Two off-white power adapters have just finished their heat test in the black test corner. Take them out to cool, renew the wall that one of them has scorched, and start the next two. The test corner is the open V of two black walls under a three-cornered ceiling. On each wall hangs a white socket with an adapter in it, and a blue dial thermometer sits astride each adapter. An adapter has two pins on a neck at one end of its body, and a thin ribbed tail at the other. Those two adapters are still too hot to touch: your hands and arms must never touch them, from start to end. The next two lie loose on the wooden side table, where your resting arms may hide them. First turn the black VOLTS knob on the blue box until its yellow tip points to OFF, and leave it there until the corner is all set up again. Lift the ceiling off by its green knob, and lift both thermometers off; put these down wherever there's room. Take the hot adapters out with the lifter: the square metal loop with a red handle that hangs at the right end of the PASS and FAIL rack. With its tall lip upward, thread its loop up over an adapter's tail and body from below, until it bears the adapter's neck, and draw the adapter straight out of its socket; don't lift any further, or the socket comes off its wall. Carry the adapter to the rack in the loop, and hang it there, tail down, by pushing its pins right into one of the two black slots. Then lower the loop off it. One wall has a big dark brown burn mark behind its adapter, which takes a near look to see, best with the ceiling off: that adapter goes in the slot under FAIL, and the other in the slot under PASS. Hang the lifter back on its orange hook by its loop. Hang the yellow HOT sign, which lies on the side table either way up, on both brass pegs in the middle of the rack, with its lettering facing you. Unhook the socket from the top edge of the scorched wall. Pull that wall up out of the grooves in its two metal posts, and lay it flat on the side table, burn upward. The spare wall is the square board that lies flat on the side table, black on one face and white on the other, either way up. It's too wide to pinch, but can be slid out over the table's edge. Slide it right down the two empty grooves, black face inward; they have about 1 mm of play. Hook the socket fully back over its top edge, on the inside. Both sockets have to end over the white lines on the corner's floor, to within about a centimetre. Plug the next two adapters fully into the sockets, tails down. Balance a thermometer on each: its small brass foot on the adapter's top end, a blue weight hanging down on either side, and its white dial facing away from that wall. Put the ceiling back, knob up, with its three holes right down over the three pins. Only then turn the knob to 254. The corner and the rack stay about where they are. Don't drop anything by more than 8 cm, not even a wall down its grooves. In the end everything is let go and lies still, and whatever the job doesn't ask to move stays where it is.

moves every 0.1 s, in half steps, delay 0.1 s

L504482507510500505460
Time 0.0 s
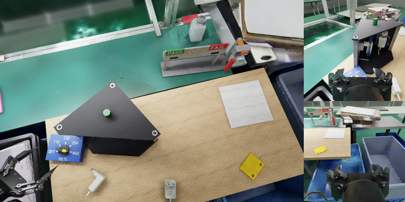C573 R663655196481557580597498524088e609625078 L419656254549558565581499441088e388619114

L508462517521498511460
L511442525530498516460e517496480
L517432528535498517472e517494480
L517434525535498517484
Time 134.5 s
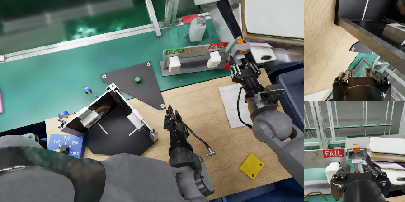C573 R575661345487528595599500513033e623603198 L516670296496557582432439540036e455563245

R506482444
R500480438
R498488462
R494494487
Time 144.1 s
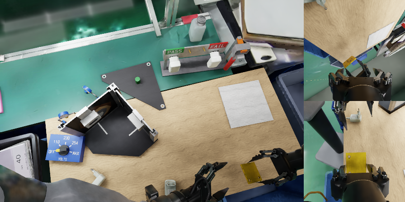C573 R582674240450583474480518596062e628571180 L557658238586539533489450586087e435564242

R490494492481528517500 L506514468504508496500
R490494495479528516500e503508500 L504506483
R489494494479528516500e503506500 L499504496e510498502
R490494495481528515500 Le507494499
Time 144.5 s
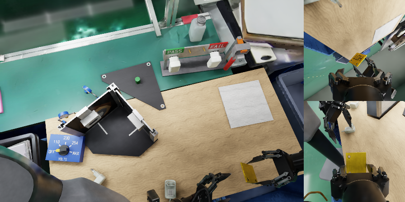C573 R579672239435572475497530595062e630574179 L559660232588537529493449585087e439567245

R489494494481528517500 L498498504
R490494492481528517500 L500498506
R489494494481528517500 L500498506
R486492494481528517500 L500498506
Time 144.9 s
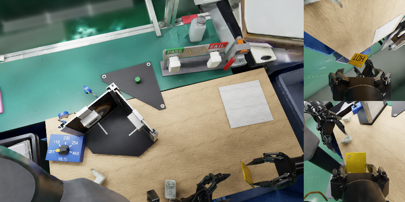C573 R576671238422560481512544589062e632577176 L559661232588537529493449586087e440567245

R486492491481528517500 L501498504
R486492491481528517500 L498498504
R486494491481528517500e513512472 L500498506
R483494491481526517500 L500498506
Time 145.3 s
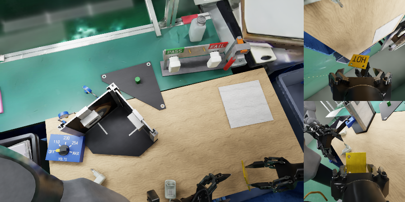C573 R574669237413549490522556580062e635581171 L559661232588537529493449586087e440567245

R485492492481526517500 L501498504
R485488495481526517500 L501498504
R486490491481526517500 L500498506
R488490492486522515500e515520454 L500498506
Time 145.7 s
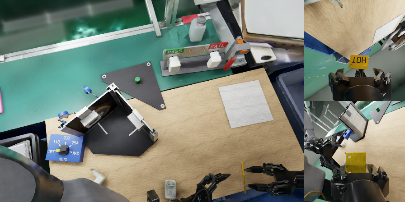C573 R571667236407536504530572563062e638584164 L559661232588537529493449586087e440567245

R489492494489516512500e512518460 L500498506
R490492498494510508500 L501498504
R492494497494508505500 L501498504
R494494500497504503500 L500498503
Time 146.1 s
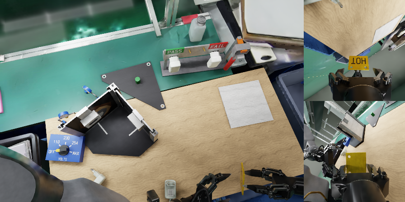C573 R569667235405530512531578554062e640586157 L559661232588537529493449585087e440567245

R497496500
R499496501 L500498503
R499496501 L500498503
R499496501 L500498503
R499496501
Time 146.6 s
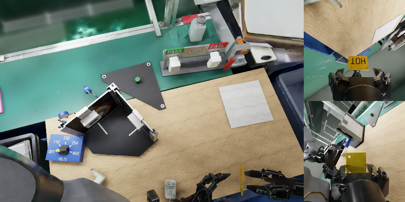C573 R569666235405529513531579553062e640587156 L559660232588537529493448585087e440567245

R499496501
hold
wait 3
L528512510
L553524520499498499500
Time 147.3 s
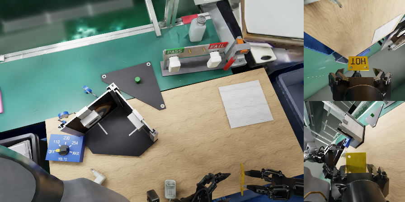C573 R569666235405529513531579553062e640587156 L559661232588536529493448585087e441568245

L557526524
L548522521
L535514515
L525510510e501530510
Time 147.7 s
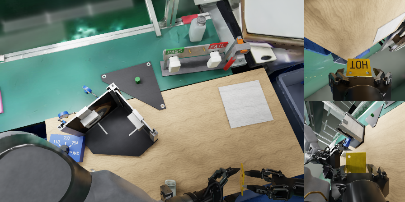C573 R569666235405529513531579553062e640587156 L569665236588536530491449585087e450573249

L514508504e491524508
L506504500
hold
hold
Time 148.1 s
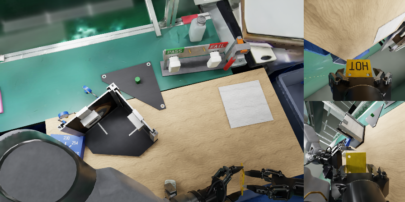C573 R569666235405529513531579553062e640587156 L571666237588536531491449585087e450576250

L501502499499502501494
L501502499499502501494
L501500501500500500488
L501500501500500500488
L501500501500500500488
